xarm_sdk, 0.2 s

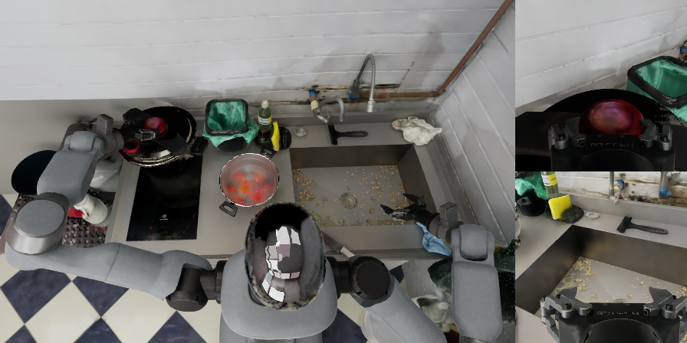R 299 -450 168, 73 34 -60, 40 -92 -4, 102. L 605 432 270, 73 -44 -53, -53 -85 -2, 79. Camera -119 42 1150, 49 0 -87, -3 -100 -1
right.set_servo_cartesian([299.3, -450.0, 167.9, -176.4, -53.3, 20.5])
right.set_gripper_position(850)
left.set_servo_cartesian([605.2, 431.8, 269.9, -177.5, -58.0, -34.1])
left.set_gripper_position(656)

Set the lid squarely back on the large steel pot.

left.set_servo_cartesian([631.9, 435.0, 259.6, -179.5, -59.2, -30.9])
left.set_gripper_position(309)
